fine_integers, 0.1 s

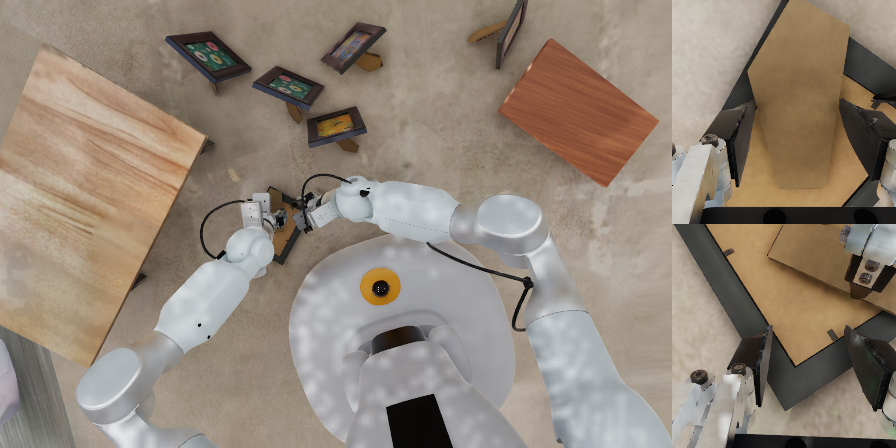R 300 169 26, -8 62 -78, 99 16 2, 47. L 332 230 29, 11 -4 -99, -26 -96 1, 54. Camera 467 -19 1162, -20 8 -98, -31 -95 -1
30003,16939,2572,-16660,-19715,-6054,4664,33220,22982,2851,30836,-4116,1747,5353

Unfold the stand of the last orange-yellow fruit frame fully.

29806,16261,1945,-16781,-19815,-5874,4565,33021,23023,3820,30610,-3953,3129,1316
